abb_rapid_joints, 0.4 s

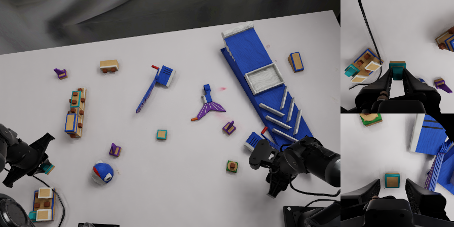R joints 22 73 -22 -1 41 -29, 139 -239 41, 0 1 -100, 79 -61 0, 48. L joints 37 89 -53 1 60 -21, 216 428 110, -1 0 -100, 77 -64 0, 19. Camera -4 -1 843, 42 6 -91, -8 -99 -10
T_ROB_R: MoveAbsJ [22.4,73.0,-22.0,-1.1,41.4,-28.5], vmax, fine, tool0;
T_ROB_R: g_MoveTo 47.7;
T_ROB_L: MoveAbsJ [36.6,88.9,-53.1,0.6,60.3,-20.7], vmax, fine, tool0;
T_ROB_L: g_MoveTo 19.3;

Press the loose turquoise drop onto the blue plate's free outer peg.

T_ROB_R: g_MoveTo 47.6;
T_ROB_L: MoveAbsJ [47.4,86.4,-51.2,0.5,60.2,-31.3], vmax, fine, tool0;
T_ROB_L: g_MoveTo 0.0;
